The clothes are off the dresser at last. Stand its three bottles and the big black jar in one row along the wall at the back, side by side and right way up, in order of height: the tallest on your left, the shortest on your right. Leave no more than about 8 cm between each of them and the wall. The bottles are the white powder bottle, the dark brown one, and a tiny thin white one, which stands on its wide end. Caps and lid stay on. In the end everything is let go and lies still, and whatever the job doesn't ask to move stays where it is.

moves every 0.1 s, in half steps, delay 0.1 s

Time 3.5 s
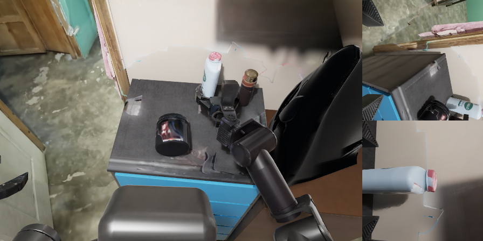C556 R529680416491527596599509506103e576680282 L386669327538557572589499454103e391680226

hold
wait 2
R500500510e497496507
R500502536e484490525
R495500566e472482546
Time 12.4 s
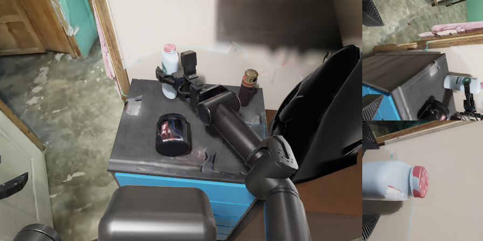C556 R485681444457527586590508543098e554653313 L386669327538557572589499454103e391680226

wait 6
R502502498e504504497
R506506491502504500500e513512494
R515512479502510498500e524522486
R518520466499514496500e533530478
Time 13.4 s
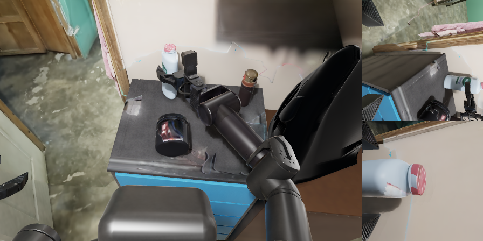C556 R487680443459526588591507540098e556654312 L386669327538557572589499454103e391680226

R525518455501514496500e540536473
R531514444503516493500e547538467
R537512434503518493500e550538463
R534504429503518495500e548536459
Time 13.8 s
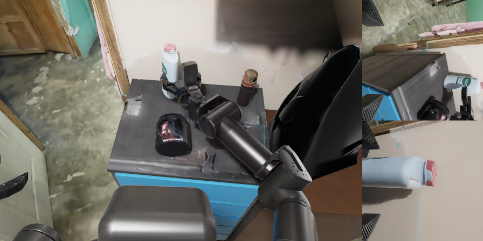C556 R494682435472526592596502528098e564660307 L386669327538557572589499454103e391680226

R538498426503518495500e546534459
R536494427505516495500e542528460
R531492436505514495500e534522465
R523496447503510495500e526516473
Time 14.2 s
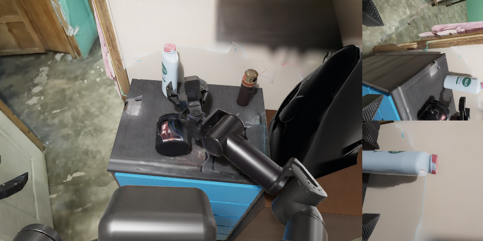C556 R502680421486523596599497515098e573666299 L386669327538557572589499454103e391680226

R512498465e515510481
R503502485e506506491
R501504496
hold
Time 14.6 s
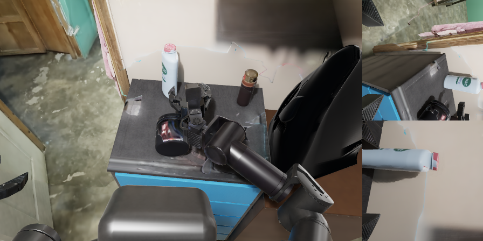C556 R505679416490522597599495512098e576668296 L386669327538557572589499454103e391680226

hold
hold
hold
R533512504498506502500e511502492
R618538514499520504500e539504471
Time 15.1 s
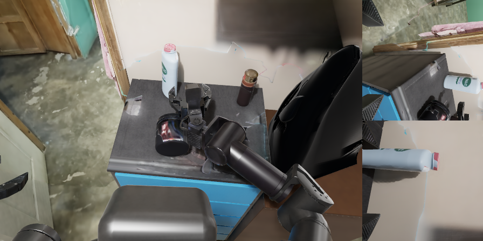C556 R505680415490522597599496511098e578668295 L386669327538557572589499454103e391680226

R716566516499534506500e573500444
R773578504499540504500e589494427
R760562488500536502500e579488429
R678536485502526500500e552488450
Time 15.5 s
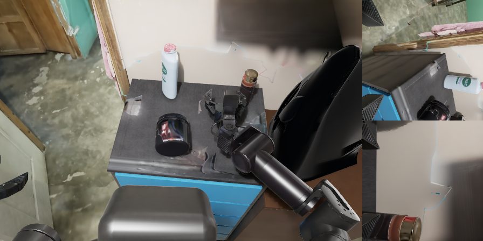C556 R547690417511522597599500489098e589667286 L386669327538557572589499454103e391680226

R576516491502510500500e521496480
R511504496
hold
hold
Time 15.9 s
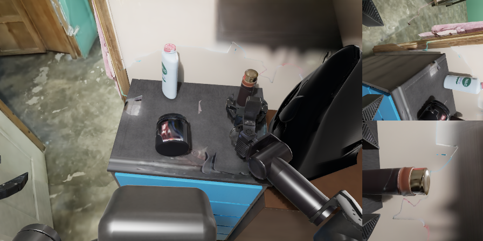C556 R563694416518521596598500482098e595666280 L386669327538557572589499454103e391680226

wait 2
R505500517e492500512
R511502553e473500533
R514498579e458498552
R510492567e464496547
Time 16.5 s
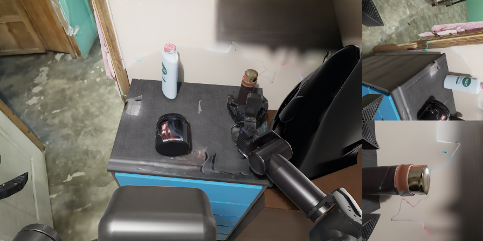C556 R565695424518521596598500482098e592666284 L386669327538557572589499454103e391680226

R504492534e482496524
R498496511
R496500503
R496498503
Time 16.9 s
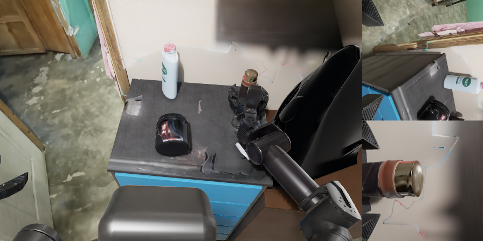C556 R566694428518521596598500481098e589666288 L386669327538557572589499454103e391680226

R496498503
hold
hold
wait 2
R500500500498500500460
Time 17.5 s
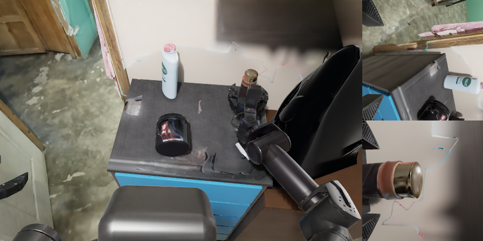C556 R566694428518521596598500481098e588666288 L386669327538557572589499454103e391680226

R500500500498500500460
R500496500500500500460
R502498500500502500460
R502500500500502500460
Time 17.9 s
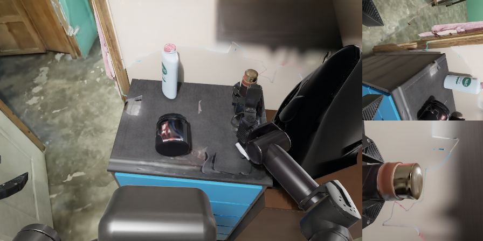C556 R566694428518521596598500481054e588666288 L386669327538557572589499454103e391680226

R500500500500500500460
R498500500500500500460
R500500500500500500460
hold
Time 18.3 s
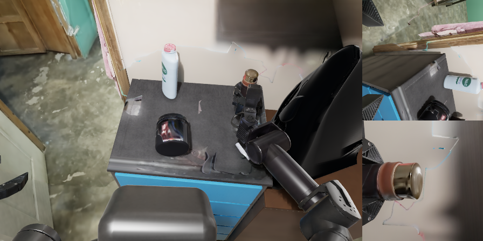C556 R566694428518521596598500481054e588666289 L386669327538557572589499454103e391680226

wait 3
R478478516505496503490e488498514
R439438547512492510490e468490538
R427418556514490512490e461486545
R455442532509494506490e478490526
R494480509
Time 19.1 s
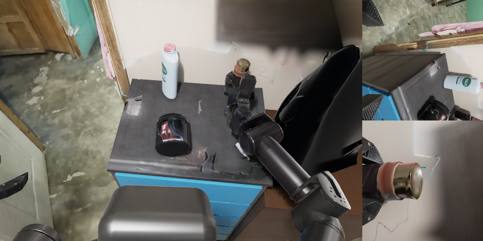C556 R556684435512516598599506487053e584664294 L386669327538557572589499454103e391680226

R504498501
R502496502
R502496502
R502496502
R500496502
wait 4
R473506507500494498490e491498508
R405520525498478498490e465494531
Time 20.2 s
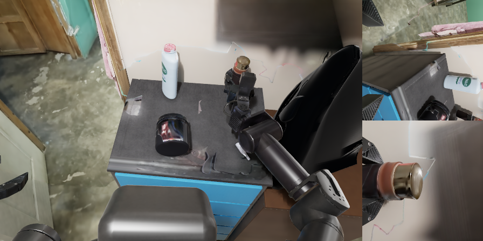C556 R555683436512516598599506487053e582664296 L386669327538557572589499454103e391680226

R326532537493460495490e434486552
R289530535492452491490e417476561
R310516526496456491490e420470555
R378504513501472492490e445476536
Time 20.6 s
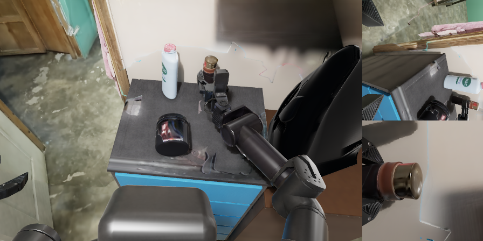C556 R516690443482520596598503518053e570661304 L386669327538557572589499454103e391680226

R454498506501490494490e476488514
R494502503
hold
hold
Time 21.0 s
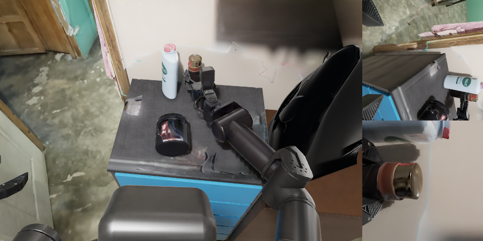C556 R511689444478520595597500522053e565659308 L386669327538557572589499454103e391680226

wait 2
R498510500502500502490e493506497
R500524500509500503490e481518495
R499534496508500501490e478522492
R501532494e489516494
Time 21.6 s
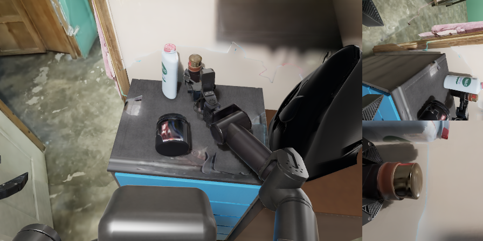C556 R511690445478516596597500523053e563660308 L386669327538557572589499454103e391680226

R499512496
hold
hold
hold
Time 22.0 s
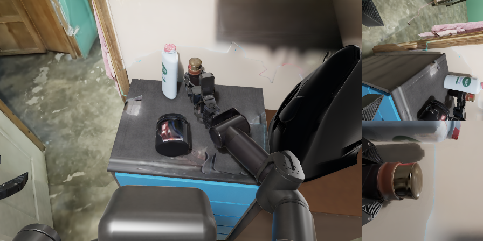C556 R511693444478516596597499522053e561661307 L386669327538557572589499454103e391680226

R500502498500500500540
R500502500500500500540
R500502500498500500540
R500504500498500500528
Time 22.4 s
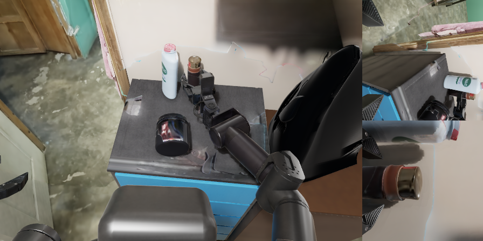C556 R511693444478516596597500523088e561661307 L386669327538557572589499454103e391680226

R500502500500500500514
R504502499500500500507
hold
hold
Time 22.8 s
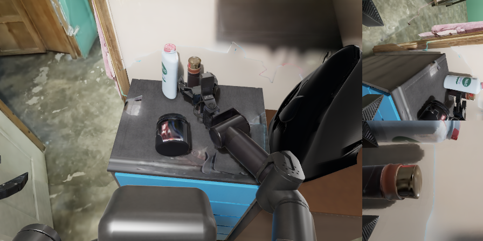C556 R511693444478515596597500523102e561661307 L386669327538557572589499454103e391680226

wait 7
R498502502498498500500e500496502
R499506504492496499500e505486507
R503506508484494499500e511472514
R503502508477490498500e518456519
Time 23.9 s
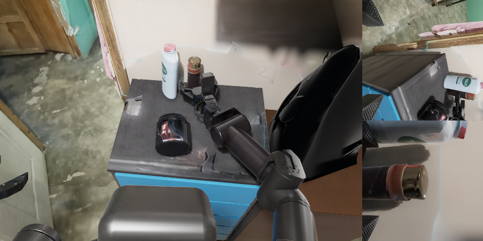C556 R510696444475521595597502525102e562660308 L386669327538557572589499454103e391680226

R503500504471486499500e520444523
R501496492466484502500e525434524
R502488479464484504500e526428522
R502480463462482505500e527424517
